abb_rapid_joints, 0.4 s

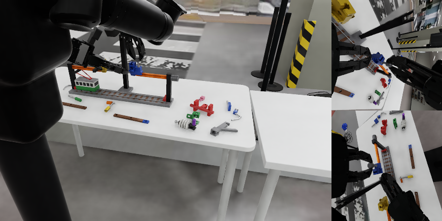R joints -66 -23 57 -68 43 -40 93, 592 -125 225, 27 -9 -96, 28 96 -1, 22. L joints -51 31 -72 -89 62 25 6, 576 -64 158, 56 -67 -49, -77 -64 1, 0. Camera -420 -484 559, 84 19 -50, 22 -98 1
T_ROB_R: MoveAbsJ [-65.8,-22.9,57.3,-67.6,43.0,-40.1,93.3], vmax, fine, tool0;
T_ROB_R: g_MoveTo 22.2;
T_ROB_L: MoveAbsJ [-50.6,30.7,-72.4,-89.4,62.4,25.2,6.4], vmax, fine, tool0;
T_ROB_L: g_MoveTo 0.0;

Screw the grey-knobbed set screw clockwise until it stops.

T_ROB_R: MoveAbsJ [-63.7,-22.3,57.4,-72.3,43.1,-23.4,99.2], vmax, fine, tool0;
T_ROB_R: g_MoveTo 35.4;
T_ROB_L: MoveAbsJ [-50.5,30.9,-72.4,-89.4,62.3,25.1,6.4], vmax, fine, tool0;
